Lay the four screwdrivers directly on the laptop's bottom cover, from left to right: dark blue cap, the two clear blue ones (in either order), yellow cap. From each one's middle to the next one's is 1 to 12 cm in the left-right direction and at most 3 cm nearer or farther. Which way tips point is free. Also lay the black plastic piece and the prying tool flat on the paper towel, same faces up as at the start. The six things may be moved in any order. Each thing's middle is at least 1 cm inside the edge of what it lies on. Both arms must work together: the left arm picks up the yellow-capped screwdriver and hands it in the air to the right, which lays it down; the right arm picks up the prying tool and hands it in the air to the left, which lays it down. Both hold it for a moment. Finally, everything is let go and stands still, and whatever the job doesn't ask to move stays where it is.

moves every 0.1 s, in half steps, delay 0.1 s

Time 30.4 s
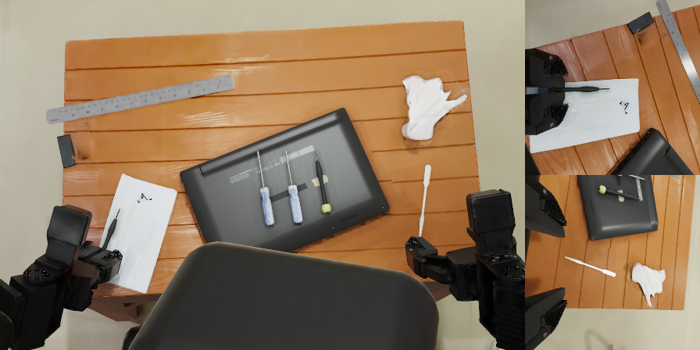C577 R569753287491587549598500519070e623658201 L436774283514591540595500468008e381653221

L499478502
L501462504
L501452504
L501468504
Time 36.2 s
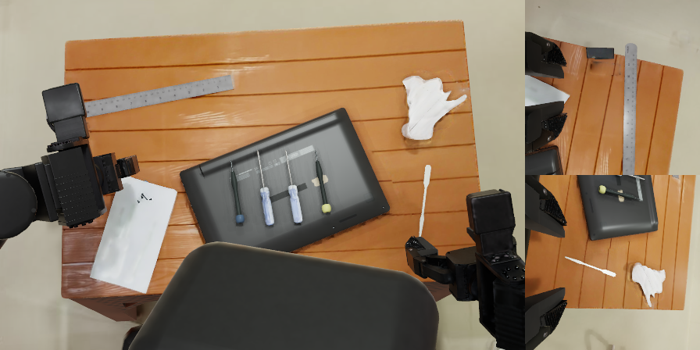C577 R569753287491587549598500519070e623658201 L433761316494596529597499523033e395672233

L410528529494494501500
L443532522496496501500
L483520508
L493504504
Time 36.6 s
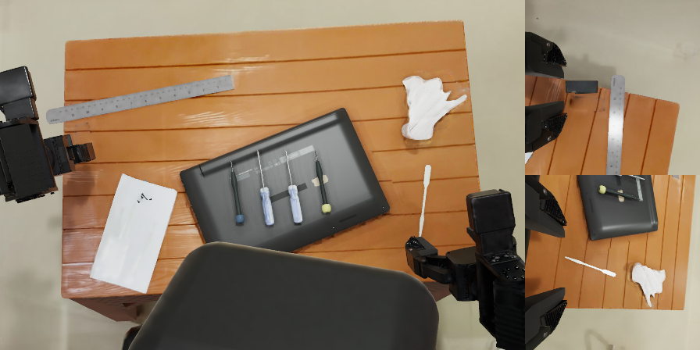C577 R569753287491587549598500519070e623658201 L420767319494597525597500526033e394669237

L501496504
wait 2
L495514524
L490528544
L490520535
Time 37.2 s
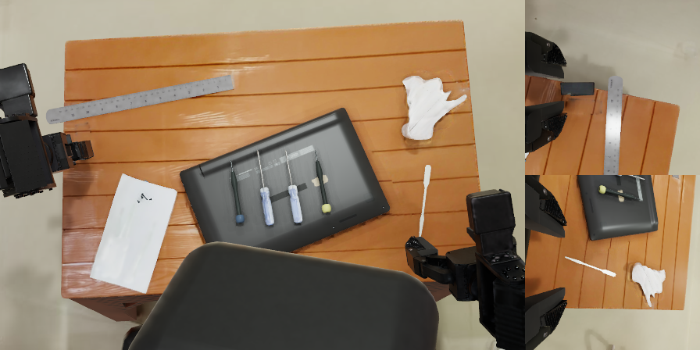C577 R569753287491587549598500519070e623658201 L419769322494597525597500525033e395670239

L494514518
L496522509
L499522504
L500514502
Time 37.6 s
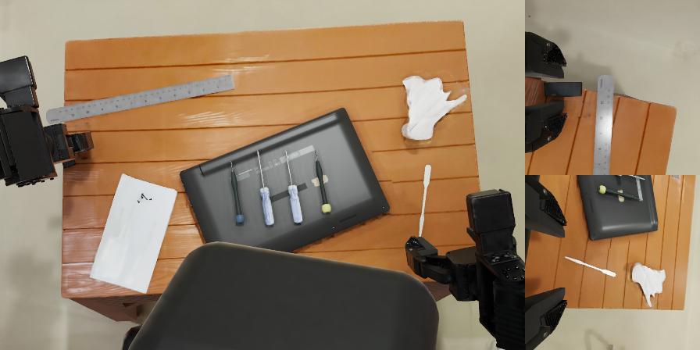C577 R569753287491587549598500519070e623658201 L418774326494597525597500525033e398672243

L499510502
L499510502
L499506502500500502467
L500502502500500502467
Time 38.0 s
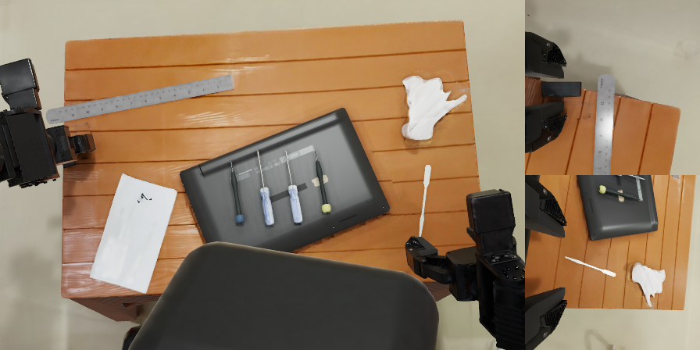C577 R569753287491587549598500519070e623658201 L418776326493597525597500525026e399673243

L500500500500500500474
L498500499500500500478
L498500499500500500478
L498500499500500500478
L500490500
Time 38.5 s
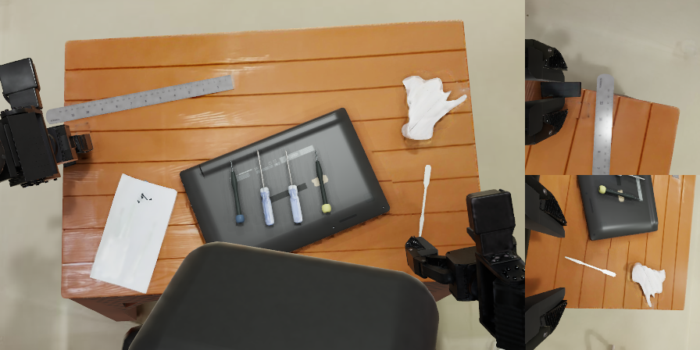C577 R569753287491587549598500519070e623658201 L418776326493597525597500526023e399672243

L500478500
L498462500
L498454500
L499470502
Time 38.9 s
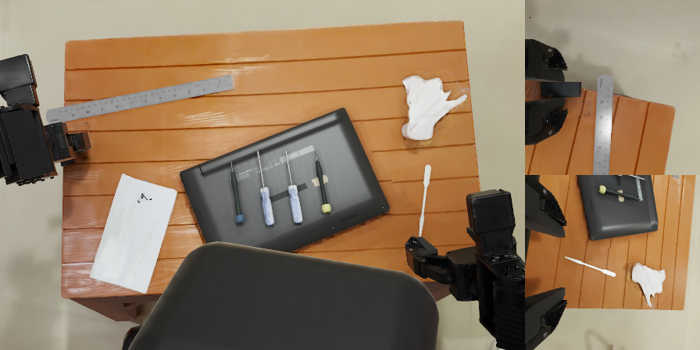C577 R569753287491587549598500519070e623658201 L418771326493597525597500525023e398671243

L500490502
hold
hold
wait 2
R499512504500508500460 L517498484500508500490
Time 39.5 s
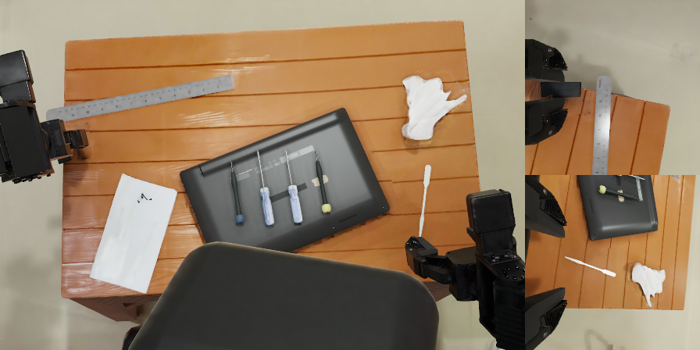C577 R569753287491587549598500519070e622660201 L418768326493597525597500525023e396670241

R498522509498516500460 L535498465500514500490
R494528510498520500460 L563500429500526500490
R492528510498520500471 L583502406498536500490
R492530508498520500484 L597504391498540500490
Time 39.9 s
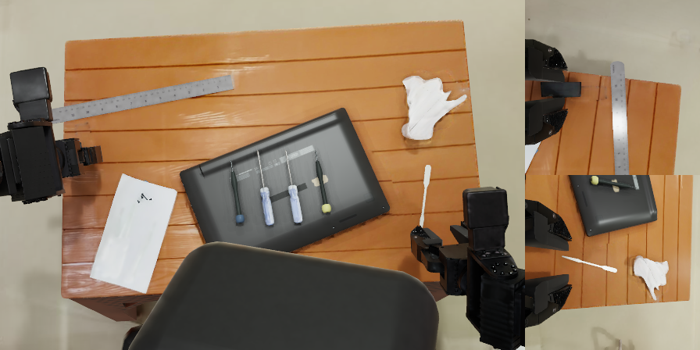C577 R569757289496587549600500508031e618665200 L427767317497596527599500513022e394670237

R492528510498522500491 L599502390498542500490
R493528512498522500500 L595508391498540499490
R493528512499520502500 L589512399498538500490
R494528510499520502500 L563526429498528500490
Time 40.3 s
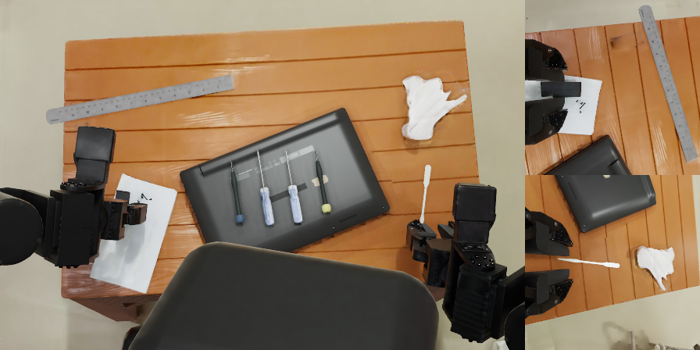C577 R567764291504588548600500491019e610673199 L448768295504596526598501481022e392669230

R496526509498518500500 L539538458500520498490
R495516505498510500500 L513534485500508500490
R497504505 L502526491
L501514498
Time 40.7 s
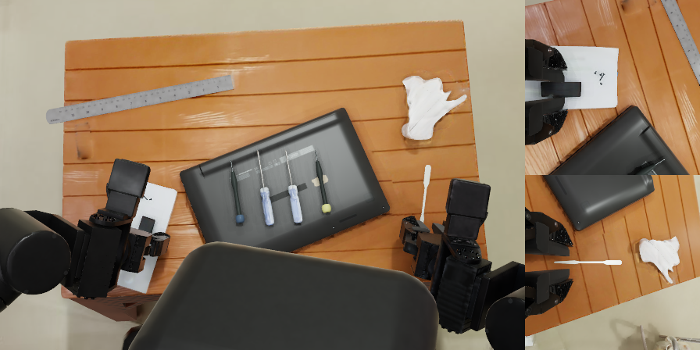C577 R567767292507588546599500483019e605677199 L453774289507597525596500473022e394671228

L500506500
hold
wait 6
R502516508
R502532518
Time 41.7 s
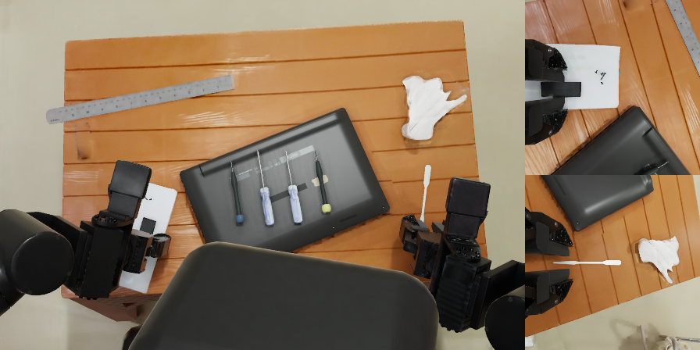C577 R567767293507588546599501483019e604678199 L453775289507597525596500473022e394672228

R502534516
R501528512
R501522504
R500516502
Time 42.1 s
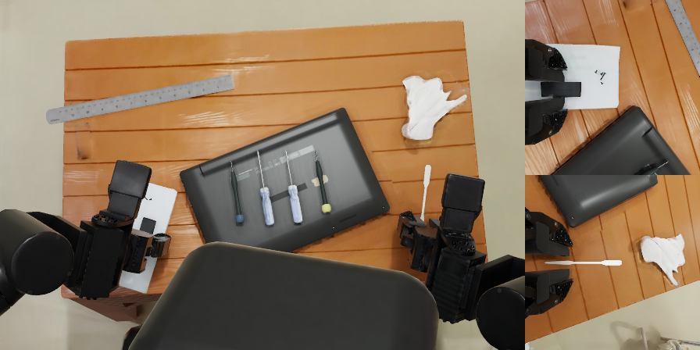C577 R567774295507588546599500483019e603680202 L453775289507597525596500473022e394672228

R500512500
R499510502
R499506502500500500482
R500504498500500500482
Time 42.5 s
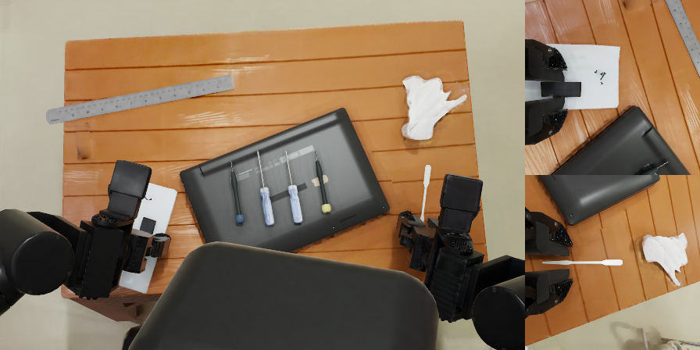C577 R567775296508588547599500483014e602681202 L453775289507597525596500473022e394672228

R499504494498500500488
R498504492498500500494
R498504492498500500494
R498504492498500500494
R498494492
R499482494
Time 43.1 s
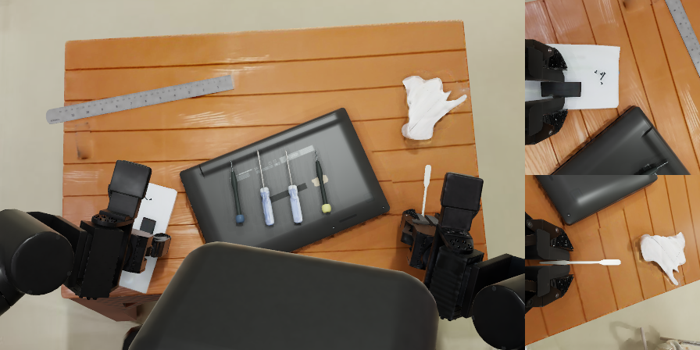C577 R567775296508588546598500483007e602681202 L453775289507597525596500473022e394672228

R500464500
R504450507
R504466507
R504486507
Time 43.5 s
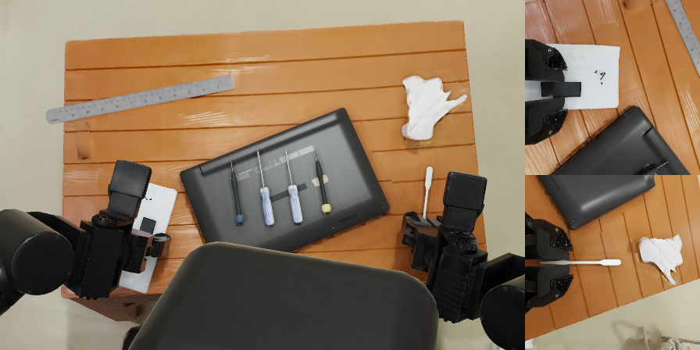C577 R567769295507589545598501483007e603680201 L453775289507597525596500473022e394672228

R503496505
R503496505
R503494505
R503494505
R501496504
hold
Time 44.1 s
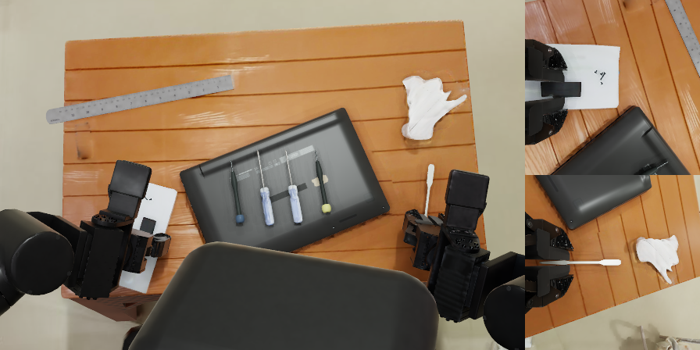C577 R567768295508589546598500483007e605679201 L453775289507597525596500473022e394672228

hold
R489486505502488500494 L500500500500500500514
R479474507502474500494 L500500500500500500511
R463460511500458500494 L502478501501504498509
R451454512500450500494 L505458503501508498500
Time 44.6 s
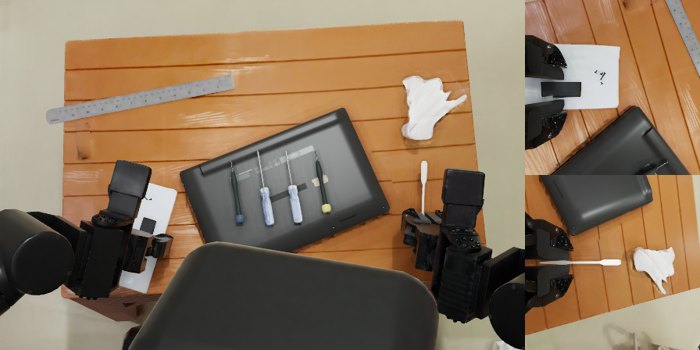C577 R564765296502589546600500495007e608677204 L453774289507597525596500473030e394671229

R441460518502446500494 L513448513507528494500
R432472518500444500494 L524446523512544489500
R428482519500444500494 L525450527516552488500
R427486521502446500494 L527454528516552488500
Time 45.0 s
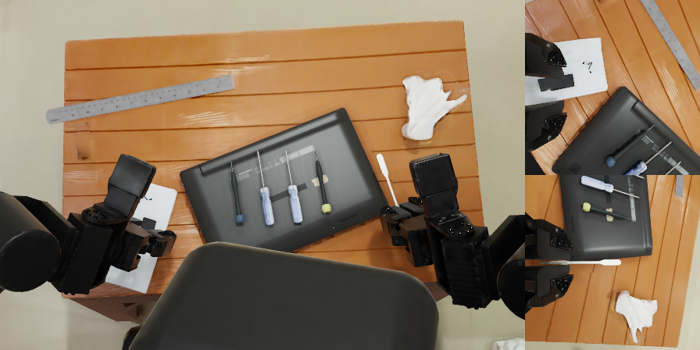C577 R552759298484589543594500533007e615674217 L457765292520594527588496452032e390666231

R424492518502446500494 L529458528514552489490
R426494518500446500494 L534460529514552489490
R428494517500446500494 L535462533514552489492
R428494519500444500494 L536464532514552489500
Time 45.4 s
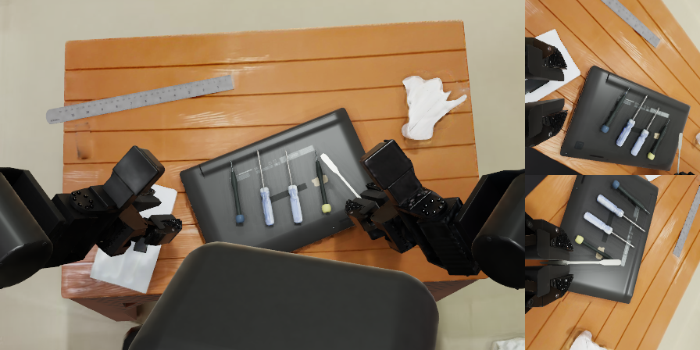C577 R535757302467588533571501570007e615674235 L466756298541588524559494419023e386659236

R428496517500444500494 L535466533516552488500
R428496519501446498494 L533470533516550488500
R426496518501446498494 L524478525510538491500
R426494516500444500494 L519484520507528494500
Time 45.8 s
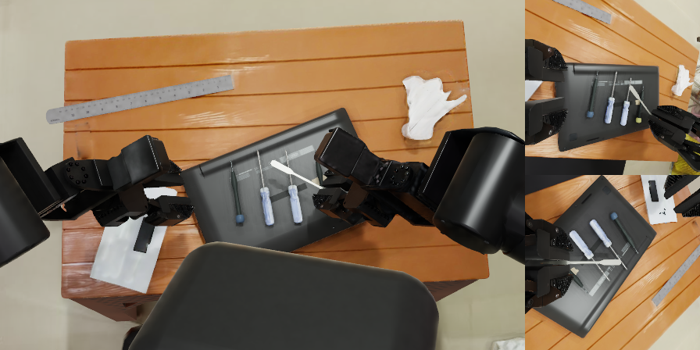C577 R522756305458588520543500590007e612673251 L472750303554582516531498405023e386657239

R428496517500446500494 L509492510503514497500
R430496519502446500494 L501498506
R430496517502446500494
R433498520501446498494
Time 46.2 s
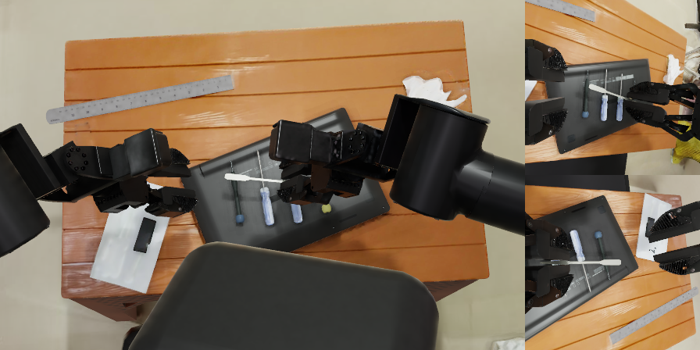C577 R507754308452588502505500600007e604669268 L474748305557581513522500402023e387657242

R448500516501458498494
R464500515501472498494e460494532
R487504507500486498494
R492500502
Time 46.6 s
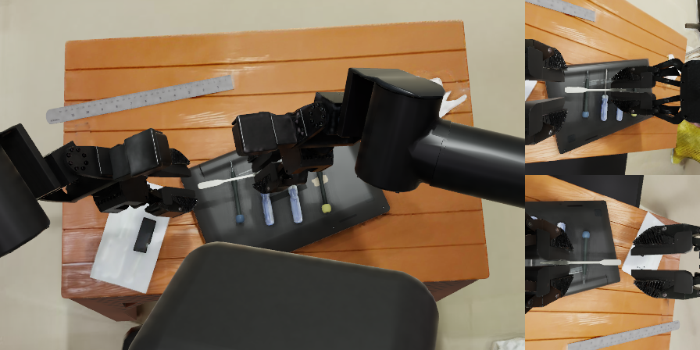C577 R497754310454588490478500598007e595666278 L474748305557581513522500402023e387657242

R502502501
hold
hold
L513508503
L528516506
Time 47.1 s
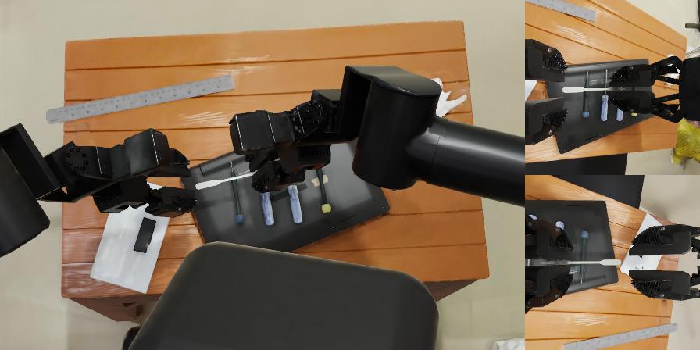C577 R497754310454588489478500597007e594666278 L474749305557581513522500402023e387658242

L532526507
L528530506
L515526505
L508516500
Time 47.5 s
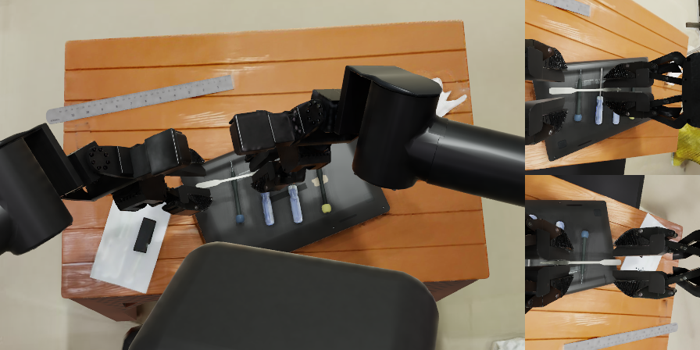C577 R497754310454588489478500597007e594666278 L480753307557581513522500402023e391662244

L502508500500500500477
L501504498500500500477
L501502498500500500484
L500502498500500500494
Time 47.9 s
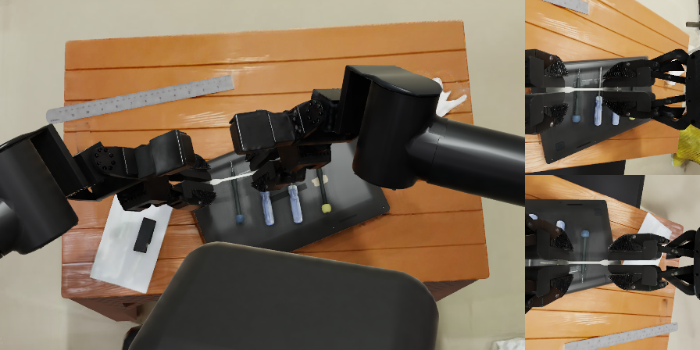C577 R498754311454588490478500597007e594666278 L481755307557581513522500402007e392663245

L500502498500500500494
L500502498500500500494
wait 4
R498500500500500500514
R498500500500500500514
R498500500500500500512
R500500502500502500506
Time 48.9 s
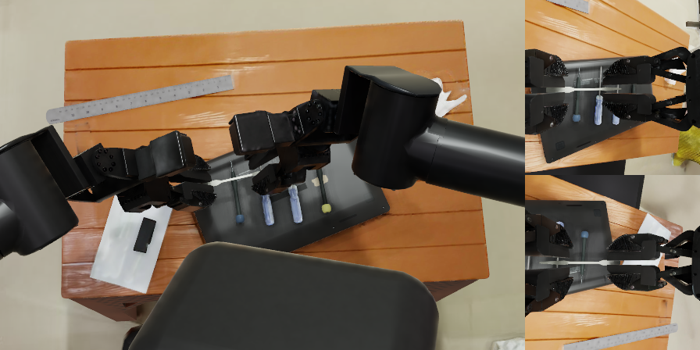C577 R497754310454588489477500597018e594666278 L481755306557581513522500402007e392663245

hold
hold
hold
hold
R517482502500500500540
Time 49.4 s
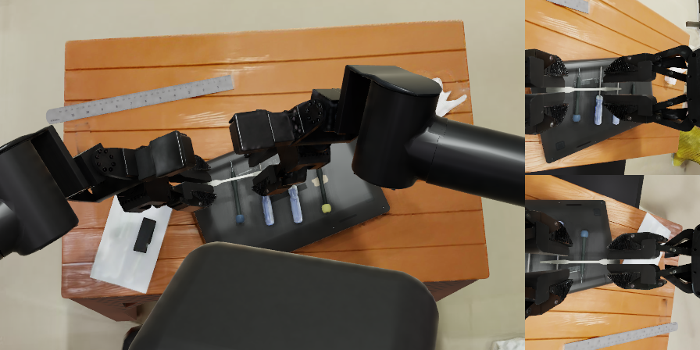C577 R497754310454588489478500598020e595666278 L481755306557581513522500402007e392663245

R534462506500500500540
R579456512502500500532 L482502492500488500494
R611458509502500500515 L464506480500476500494
R629466506500500500505 L441512459496462501494
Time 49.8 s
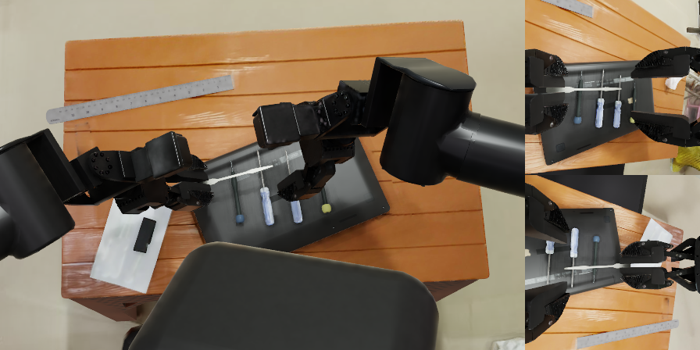C577 R509748311455588489478500598057e603661276 L478755306556581517528501404007e390662242

R620464504 L430514447496454501494
R592474505 L420516441497450503493
R561482504e537480467 L422514438496448501493
R525488500e516496482 L424514438496448499493
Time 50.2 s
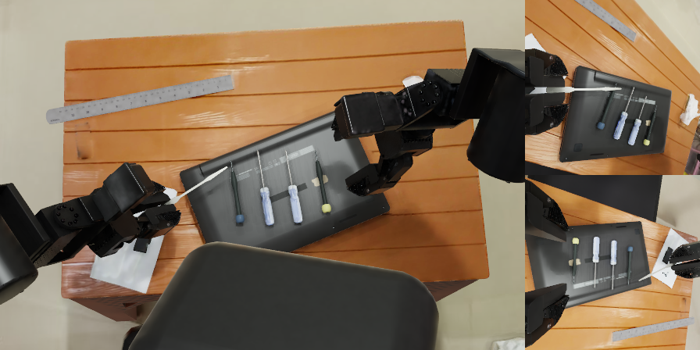C577 R531742312454588489478500597060e618652267 L461758297545582537562501422007e382654229

R508496500 L422518438494448501493
L426528439494450501493
L433536444496450501493
L440554448496450501493
